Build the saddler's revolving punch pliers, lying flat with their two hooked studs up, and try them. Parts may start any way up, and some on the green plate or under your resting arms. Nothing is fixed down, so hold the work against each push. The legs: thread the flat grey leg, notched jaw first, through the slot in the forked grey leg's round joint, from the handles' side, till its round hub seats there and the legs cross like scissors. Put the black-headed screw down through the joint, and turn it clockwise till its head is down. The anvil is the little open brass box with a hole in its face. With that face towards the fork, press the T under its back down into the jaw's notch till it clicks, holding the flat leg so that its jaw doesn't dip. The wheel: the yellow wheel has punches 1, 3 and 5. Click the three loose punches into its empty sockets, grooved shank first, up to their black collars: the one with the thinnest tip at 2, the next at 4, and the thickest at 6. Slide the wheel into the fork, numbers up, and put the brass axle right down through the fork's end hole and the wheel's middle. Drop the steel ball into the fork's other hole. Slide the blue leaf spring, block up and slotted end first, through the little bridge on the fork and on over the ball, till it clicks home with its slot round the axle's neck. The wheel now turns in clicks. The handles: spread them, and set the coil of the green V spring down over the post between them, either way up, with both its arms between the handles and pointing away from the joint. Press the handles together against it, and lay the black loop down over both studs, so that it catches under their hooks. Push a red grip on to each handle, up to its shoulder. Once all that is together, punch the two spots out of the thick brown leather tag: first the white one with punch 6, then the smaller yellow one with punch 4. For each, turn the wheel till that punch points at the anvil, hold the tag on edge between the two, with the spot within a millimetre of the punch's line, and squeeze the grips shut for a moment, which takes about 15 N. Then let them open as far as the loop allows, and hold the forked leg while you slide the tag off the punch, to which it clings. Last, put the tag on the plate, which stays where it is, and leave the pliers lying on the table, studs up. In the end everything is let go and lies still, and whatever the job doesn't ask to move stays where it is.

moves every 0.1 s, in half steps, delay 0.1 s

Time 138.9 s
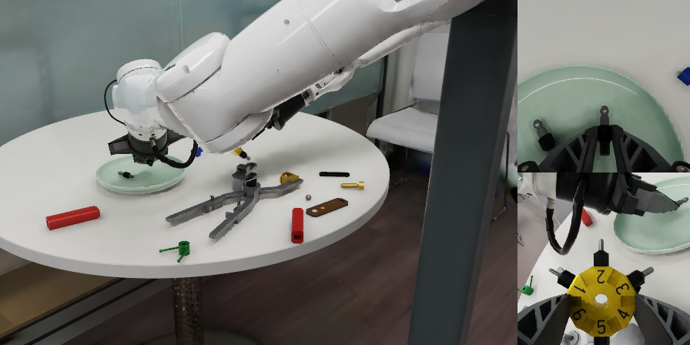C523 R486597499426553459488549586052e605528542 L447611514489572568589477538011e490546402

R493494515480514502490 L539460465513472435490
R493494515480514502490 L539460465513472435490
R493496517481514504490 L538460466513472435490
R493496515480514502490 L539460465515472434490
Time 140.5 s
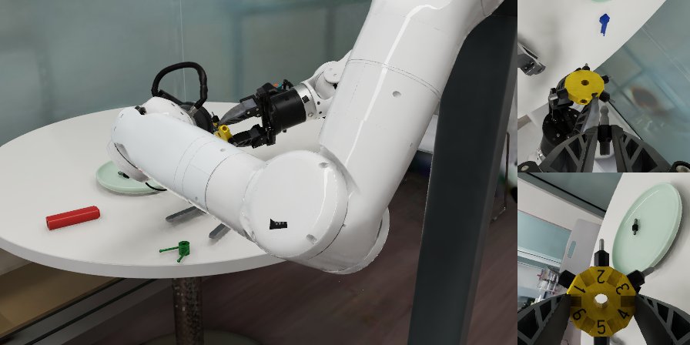C523 R482593508408525469511590541052e610537538 L481578488516516597420445522011e525567370

R494496512482514503490 L533458474516472443490
R494496509487510502490 L527462476513478452490e627518560
R499482491492504503490 L516486506508488473490e576510564
R502472474 L502504535504494492490
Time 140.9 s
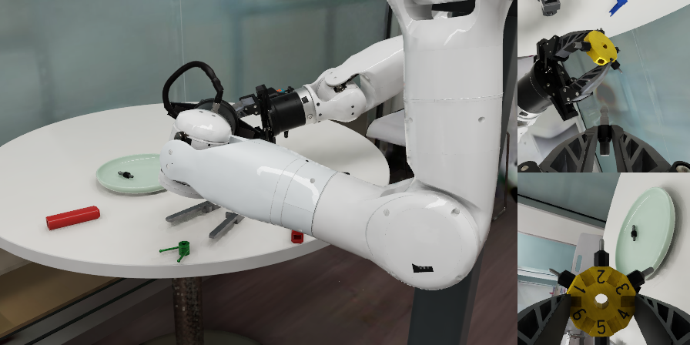C523 R482592509406521474513594531052e612539537 L486573485505505600404473506011e550575382

R503464462 L499514547
R503462462 L499516547e507502563
R501474477 L501510529e511500551
R498488494 L499496513
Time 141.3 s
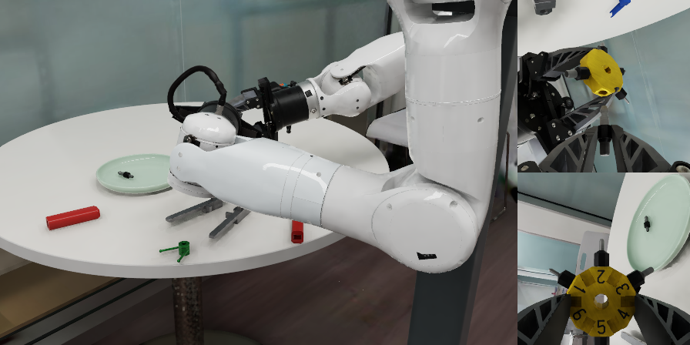C523 R483587502406521473512594531052e613538537 L486575493505505600404473506011e553576390

R498496504
R498496504
R498496504
R497496502
R497496502
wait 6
L500502500
L500506503499498498490
L500510507e515498531
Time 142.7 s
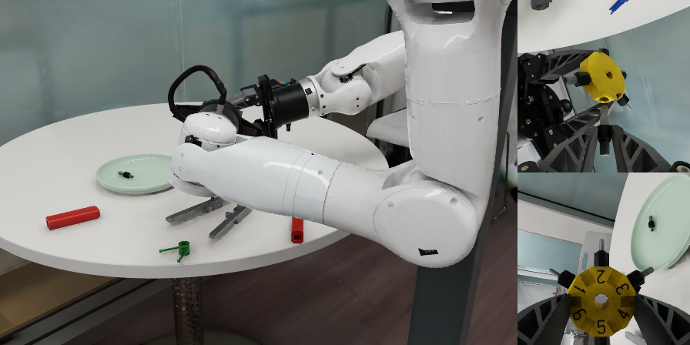C523 R482586502406521473512594531052e613538537 L486575493504505600404473505011e554576394

L500512510e514496537
L499504508
L497508507
L499512508
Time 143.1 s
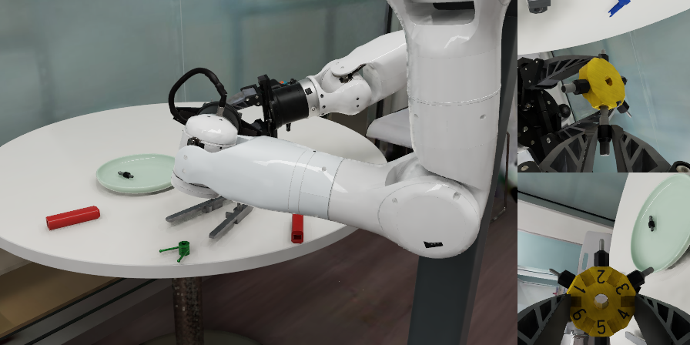C523 R482586502406521473512594531052e613538537 L486577494503505600404474505011e555576397

L500510507
L499510508
L499512508
L499510508e500498514
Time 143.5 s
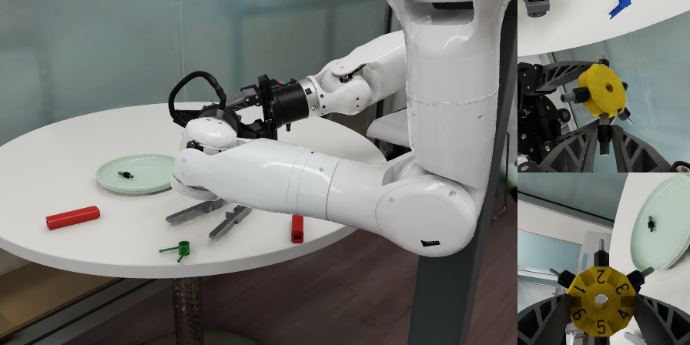C523 R482586502406521473512594531052e613538537 L485579496504505600404474505011e555575399

L499508506e500498514
L499508506
L499510506
L499510506
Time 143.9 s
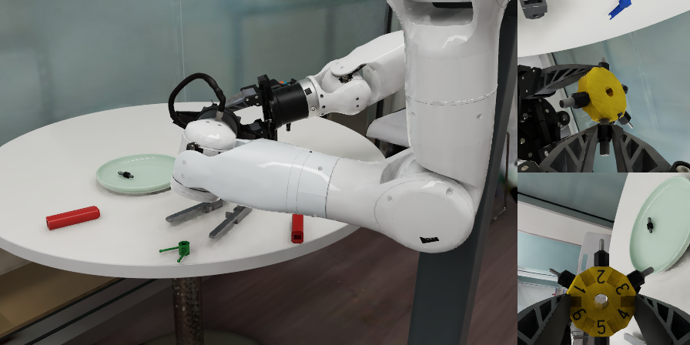C523 R482586503406521474512594531052e613538537 L485579497504504600404474505011e555575400

L499510506
L499510506
L499510506
L499510506
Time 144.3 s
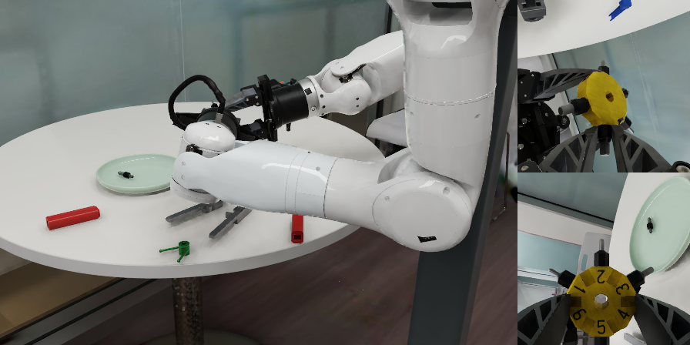C523 R482587503406521474513594531052e613538537 L485580498504504600404473505011e554575401

R499498496 L500510503
R501498494 L500508503
R500498493 L498508501
R500498493 L498508501
R500498493 L498508501
R500496493 L500508500
R500496493 L500508500
R500496493 L500508500
R500496493 L500504497
R500498493 L501500494
R500498493 L501502494499500498514
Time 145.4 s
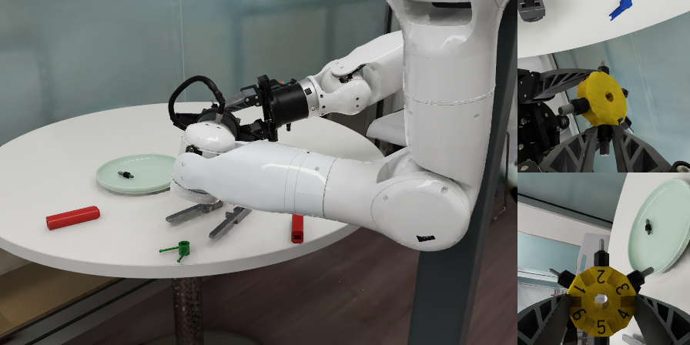C523 R482586503406521474512594531052e613538537 L485580498504504600404474505012e554575401

R501498494 L500504497500500500509
R499500496 L502504499500500500507
L502504499
R500504503 L502504499
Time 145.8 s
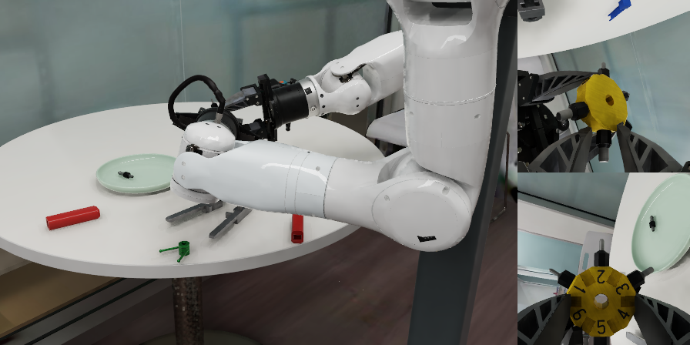C523 R482586502406520473512595531052e613538537 L485580498503504600404473504021e554575401

R501504504 L502504499
R501504504 L500502490
R501502504 L501498480
R501504504 L499490464
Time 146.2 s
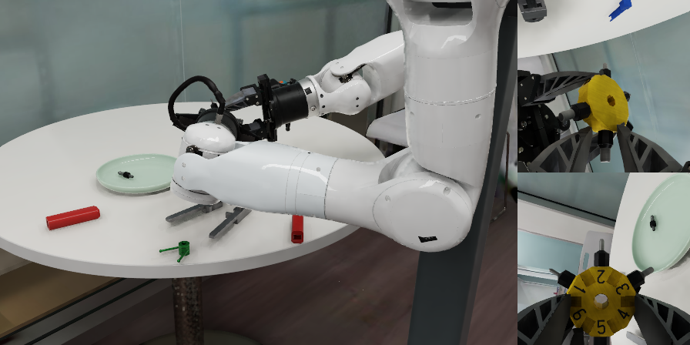C523 R482586502406520473512594531052e613538537 L485580496504504600404474505021e554575400

R501504504 L499486457
R529486541 L486502476490506517500
R556470580 L476518500480512534500
R538476569 L463524514469518551500
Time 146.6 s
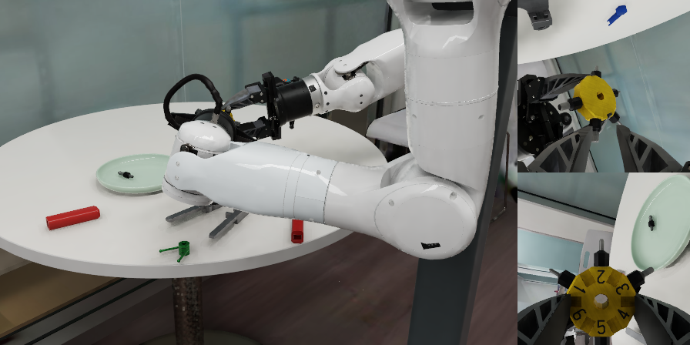C523 R488583509406521472512594530052e616536538 L482580492506511599407464510021e550576396

R510490522 L460530516465522558500
R500498497 L455530516464524560500
L454532518462524561500
L453530516463524562500e408480486
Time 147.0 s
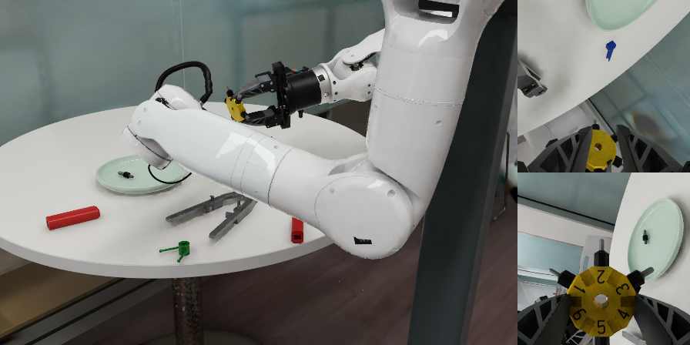C523 R489582512406521473512594531052e620532539 L474588495511541591433435537021e533574395

L453528516465524561500e416476488
L453534513462522561500
L455530516462522561500
L457530518463524562500
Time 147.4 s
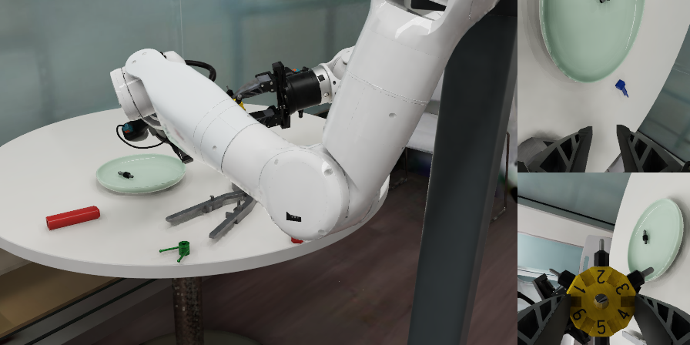C523 R489582512406521473512594531052e620532539 L464594498500566575473428564021e519570395

L454530518465524561500
L455530516464524560500
L455530516462522561500
L454530518462522561500
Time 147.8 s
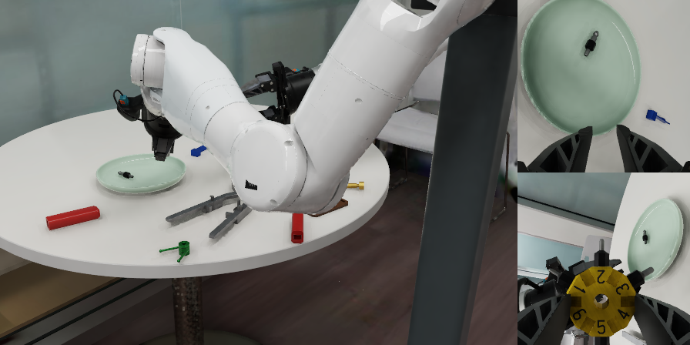C523 R489582512406521473512594531052e620532539 L454601501477579557514445582021e510565399

L455530516464524560500
L454530515462524561500
L456532514461524559500
L461526515467520550500
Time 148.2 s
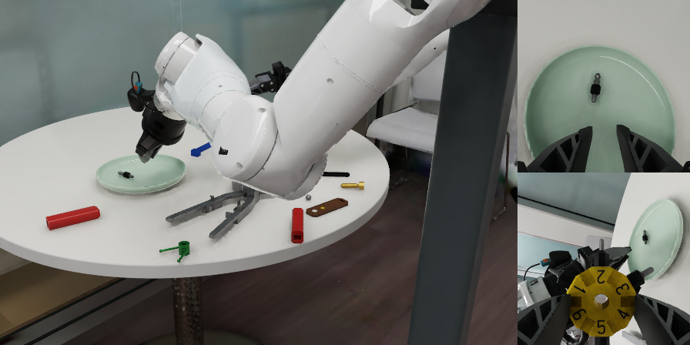C523 R489582512406521473512594531052e621532539 L445607504451576542545481587021e505561404

L468522513474516543500
L484512509487508524500
L498506504495504506500
hold
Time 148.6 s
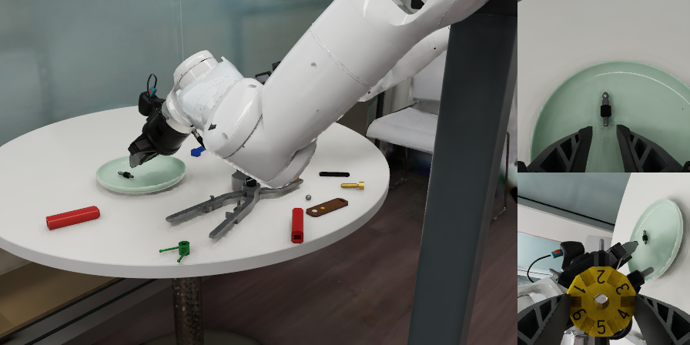C523 R489582512406521473512594531052e621532539 L441610506440571537553500585021e502558407

hold
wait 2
L487514509
L474532518
L473534517
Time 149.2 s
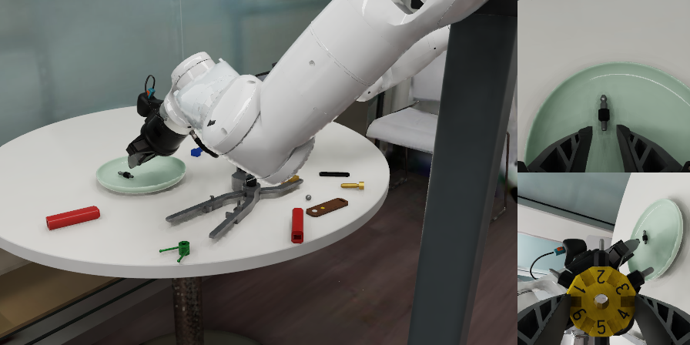C523 R489582512406521473512594531052e621532539 L438613508440571538554500584021e502557409

L478528513
L482518510
L486514508
L493506505
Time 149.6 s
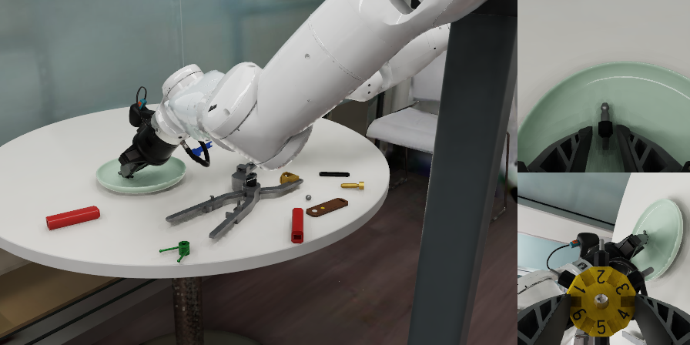C523 R489582512406521473512594531052e621532539 L434617510440571537554501584021e502555414

hold
L498500501500500500479
L498500501500500500479
L500498500501500502489
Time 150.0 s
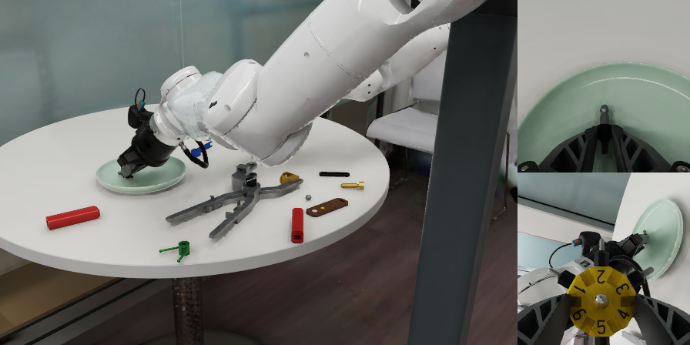C523 R489582512406521473512594531052e621532539 L434618510440571537554501584011e502555415

L500498500501500502489
L500500500500500500489
L500490497
L499478496
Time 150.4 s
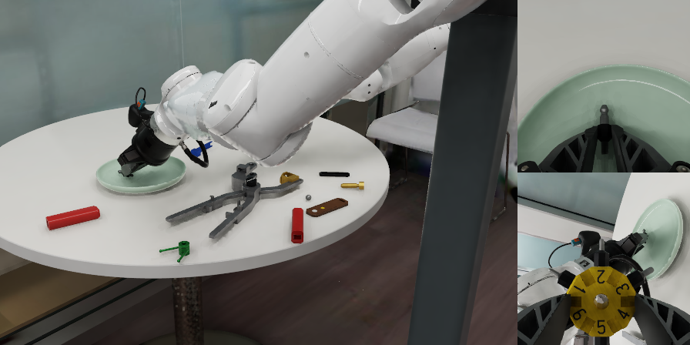C523 R489582512406521473512594531052e621532539 L434617511440571537554501584011e502555413

R504484495493502500490 L527470486509508499490
R508468490484502501490 L555472471518514497490
R511452478475502503490 L584472449522522497490
R517446471471502503490 L597464440527526496490
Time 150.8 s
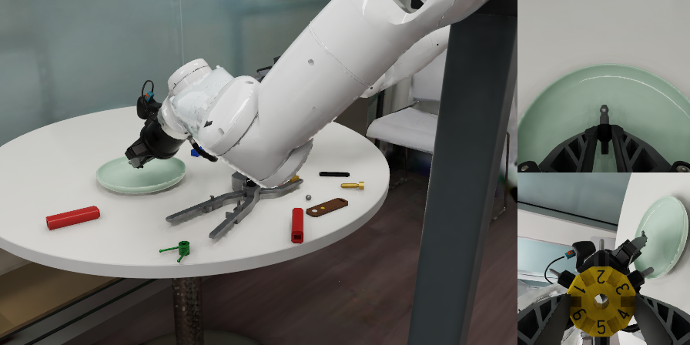C523 R490577511405518473512597520052e623530539 L445610507446567551562491578011e503558399

R523446462470502502490 L603460435529528497490e531520352
R526450460470502502490 L605460434528528498490e538506359
R528460453469502505490 L606462436528528498490
R532468451469502505490 L605460437528528498490
